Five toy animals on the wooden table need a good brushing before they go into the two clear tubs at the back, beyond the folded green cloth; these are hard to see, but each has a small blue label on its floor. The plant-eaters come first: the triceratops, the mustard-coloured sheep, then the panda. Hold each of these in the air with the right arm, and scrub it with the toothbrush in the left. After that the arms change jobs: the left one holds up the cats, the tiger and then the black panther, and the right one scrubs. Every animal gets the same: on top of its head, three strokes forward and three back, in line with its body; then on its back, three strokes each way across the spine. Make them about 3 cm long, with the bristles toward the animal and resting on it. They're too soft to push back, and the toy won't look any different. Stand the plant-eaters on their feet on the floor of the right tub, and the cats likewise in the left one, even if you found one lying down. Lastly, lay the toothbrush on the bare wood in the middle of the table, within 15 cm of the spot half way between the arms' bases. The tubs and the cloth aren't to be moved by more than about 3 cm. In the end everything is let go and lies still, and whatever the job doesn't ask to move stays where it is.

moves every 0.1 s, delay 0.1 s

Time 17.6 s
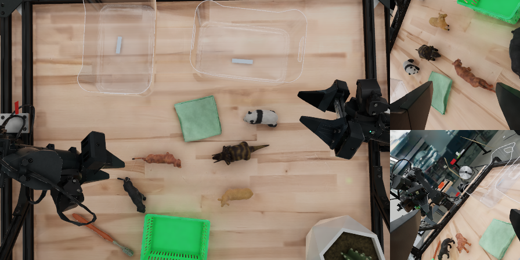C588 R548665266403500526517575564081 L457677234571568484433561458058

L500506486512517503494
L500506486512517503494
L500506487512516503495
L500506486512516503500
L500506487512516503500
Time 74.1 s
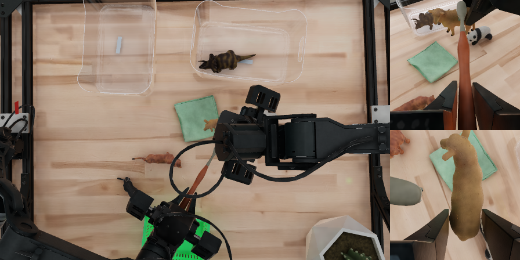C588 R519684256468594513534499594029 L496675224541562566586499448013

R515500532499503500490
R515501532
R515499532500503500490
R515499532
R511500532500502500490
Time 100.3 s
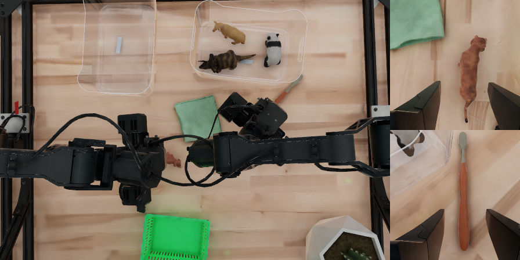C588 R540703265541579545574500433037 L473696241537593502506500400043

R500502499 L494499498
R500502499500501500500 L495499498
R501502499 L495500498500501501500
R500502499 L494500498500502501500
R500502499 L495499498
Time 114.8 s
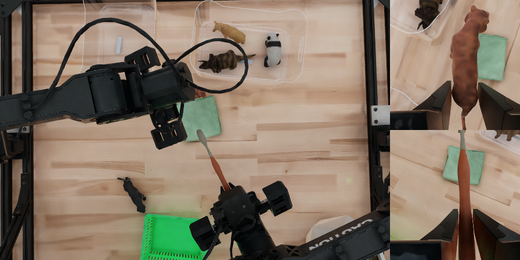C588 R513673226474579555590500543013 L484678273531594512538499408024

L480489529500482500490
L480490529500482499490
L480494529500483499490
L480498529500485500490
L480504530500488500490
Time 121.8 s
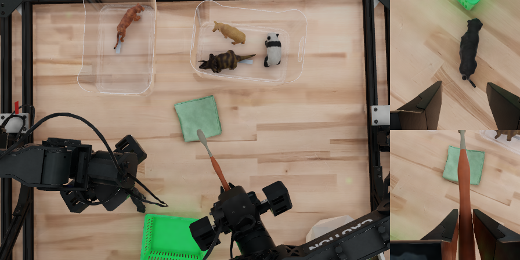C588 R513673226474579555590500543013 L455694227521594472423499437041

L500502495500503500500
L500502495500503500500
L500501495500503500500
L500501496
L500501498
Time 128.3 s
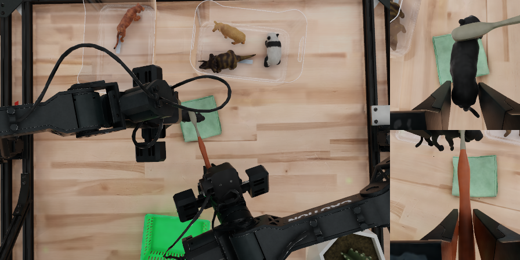C588 R506682236470576557594515529013 L484686263547588502505499400024

R520506500
R504502500
R488497500
R480494500
R480495500
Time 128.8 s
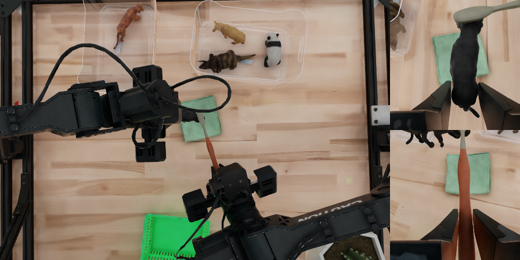C588 R508683235470576557594516529013 L484686263547588502505499400024

R496500499
R512503500
R521506500
R520506500
R504501500
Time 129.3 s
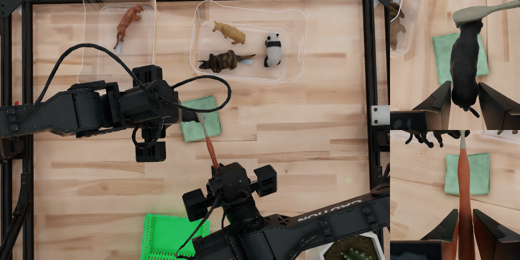C588 R510683236470576557594515529013 L484686263547588502505499400024

R488497500
R480495500
R480496500
R496500500
R512503500
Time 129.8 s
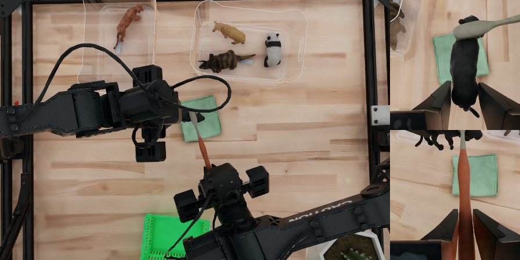C588 R505682235470576557594516529013 L484686263547588502505499400024

R520506500
R520506500
R504502500
R488497500
R480494500
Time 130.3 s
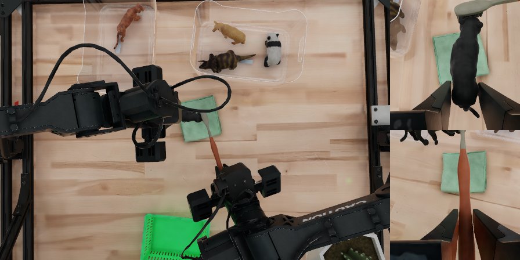C588 R510683235470576557594516529013 L484686263547588502505499400024

R480496499
R489491499
R498485499
R493487496
R483490491
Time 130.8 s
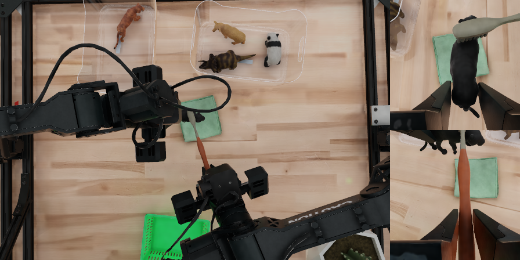C588 R503679235470576557594515529013 L484686263547588502505499400024

R484500492
R490507495
R494511498
R497510499
R499506508
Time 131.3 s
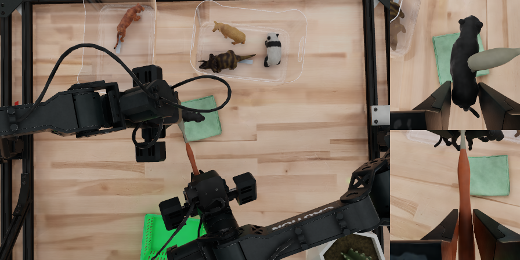C588 R498680232470576557594515529013 L484686263547588502505499400024

R499502516
R499501521
R499501520
R500501503
R501500487
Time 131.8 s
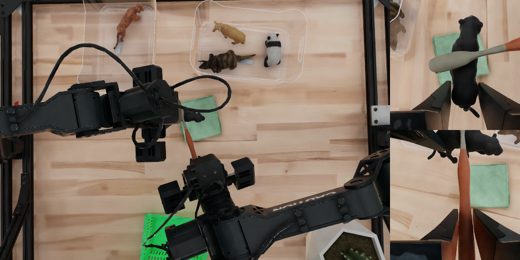C588 R497681240470576557595516529013 L484686263547588502505499400024

R501499478
R501501479
R499501497
R499500513
R499501522
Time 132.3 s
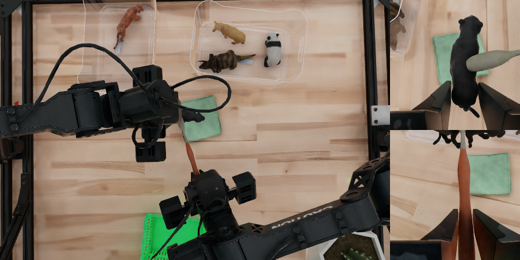C588 R498681232470577557594516529013 L484686263547588502505499400024

R500500521
R500501503
R501500487
R501500477
R501500479
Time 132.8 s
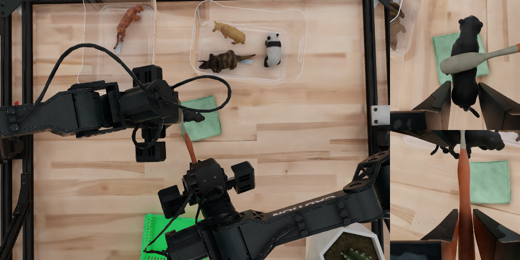C588 R498681236470577557594515529013 L484686263547588502505499400024

R499500496
R499500513
R499501522
R499501521
R500501503
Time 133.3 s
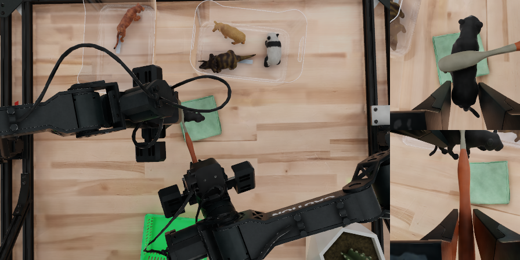C588 R498681238470576557595515529013 L484686263547588502505499400024

R501500487
R501500478
R500501481
R500500487
R502494495
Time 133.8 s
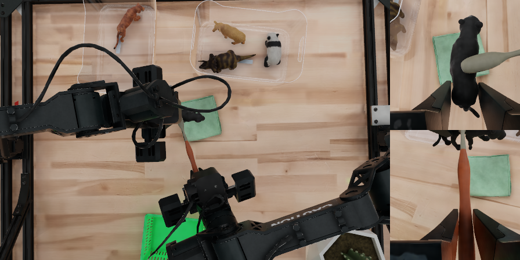C588 R498681233470577557594515529013 L484686263547588502505499400024

R502489500
R502484501
R503482501
R503489500
R501496500
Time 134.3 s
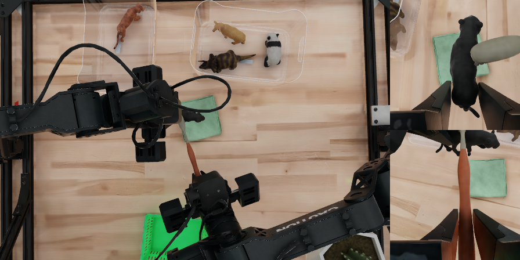C588 R499675232470577557594515529013 L484686263547588502505499400024

hold
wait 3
L498498503499498501490
L497496506500496500490
R499503500500497500490 L493492512500493501490
R499507500500495499490 L489489517500491501490
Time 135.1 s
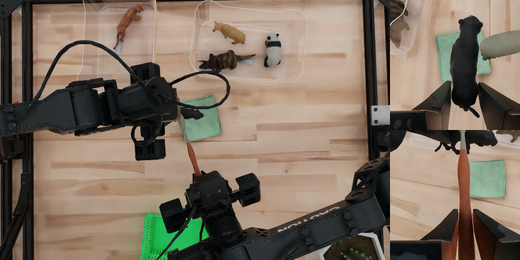C588 R499675232470576557594515529013 L483685265546589503508499400024

R499516502501491498490 L486485523499488501490
R500521502502487498490 L484484526499486502490
R499527503502483497490 L483483527499485502490
R499530503502481496490 L483483526499486502490
R499532503502480496490 L483487526499486502490
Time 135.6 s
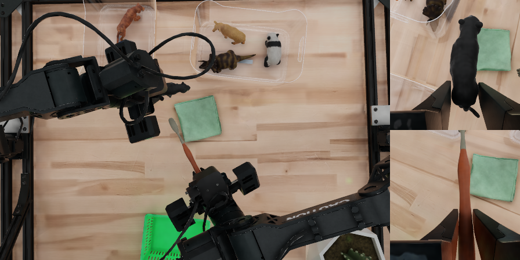C588 R499684233462577551587511549013 L475678276542590511530498405024

R499532503503480496490 L482488526499486502490
R499532503503479496490 L482495527499485502490
R499532504502480496490 L483500527499485502490
R499533503502481496490 L483507527500485502490
R499533502502483496490 L483511527499486502490
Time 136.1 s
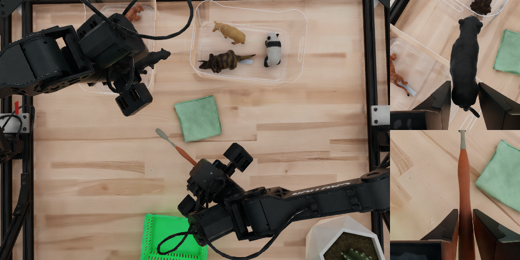C588 R499700235451578538565503576013 L466675289535592520553498415024

R499531502502488498490 L482515527499486502490
R500529502501491498490 L482514527499485502490
R501523501500496499490 L484517524499486502490
R500519500 L485517523499487502490
R500512500 L489522517500491501490
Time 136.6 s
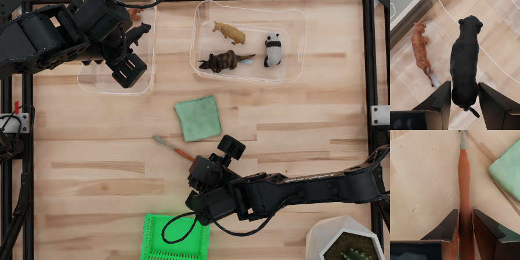C588 R498713236448580531552500586013 L458681301526593525571499429024

R500507500 L492526512500494501490
R500503500500500500514 L496531506500497501490
R501501500500500500514 L499533503
R500500500500500500511 L500534501
L500532500
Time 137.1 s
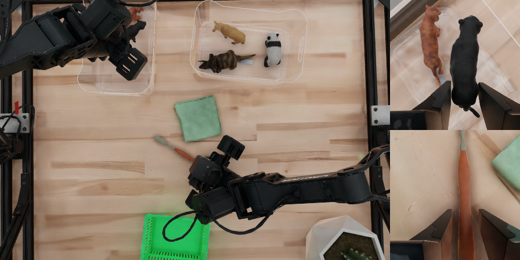C588 R498716236448580531552500585024 L455696306522593528577500436024

R500498500 L500527500
R500497500 L500523500
R500490500 L501516500
R500483500 L500511500
R501474500500500500540 L500505500
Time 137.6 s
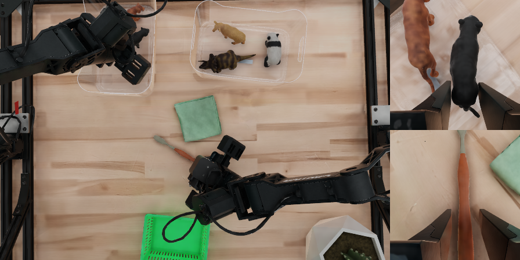C588 R498714236448580531552500585024 L455707306522593528577500436024

R501469500500500500540 L500502500
R501469500500500500533 L501501500500500500514
R501472500500500500513 L500501500499500500514
R500480500 L500500500500500500512
R500487500
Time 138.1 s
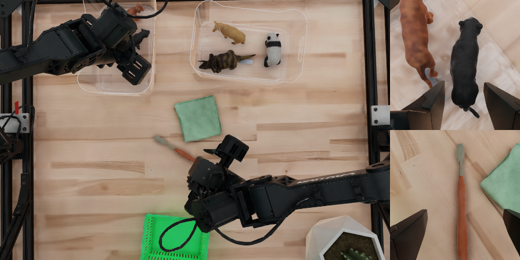C588 R499700236448580531552500585069 L455708306522594528577500436036

R500494500 L500497500
R500497500 L500493500
L500485500
L501478500
L500471500
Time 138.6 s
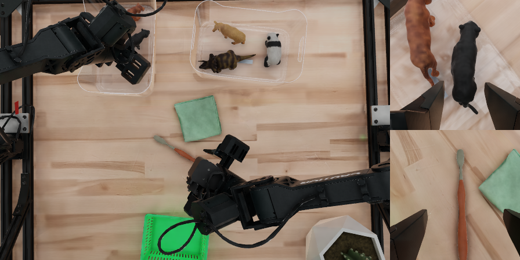C588 R498698236448580531552500585069 L455705306522594528577501436037

L500466500
L500467500500500500533
L500473500500500500533
L500478500500500500521
L500488500
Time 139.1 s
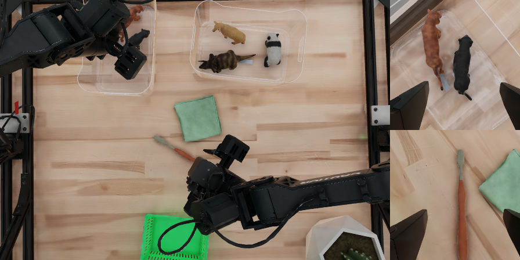C588 R498698236448580531552500585069 L455690306522594527577501436068

L500490500
L500489500
L500488500
L500491500
L500493500
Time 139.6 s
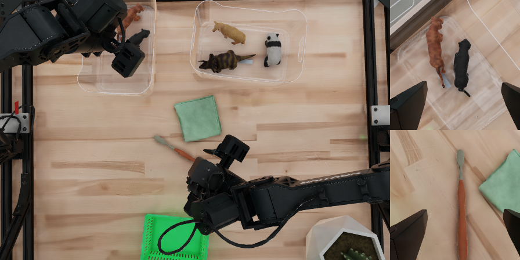C588 R498698236448580531552500585069 L455685306522594528577501436069

L500494500
L500495500
L500495500
L501494501
L501494501
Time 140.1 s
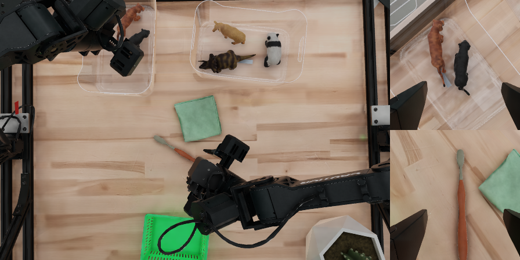C588 R498698236448580531552500585069 L455682306522594528577501436069

L500497500
hold
hold
hold
hold
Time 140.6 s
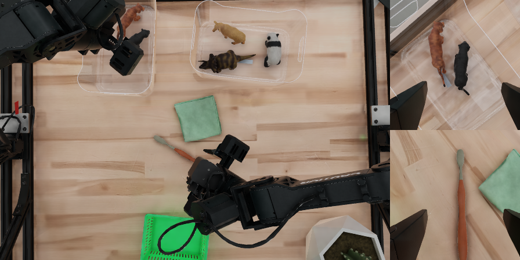C588 R498698236448580531552500585069 L455681306522594528577501436069

hold
hold
hold
hold
hold
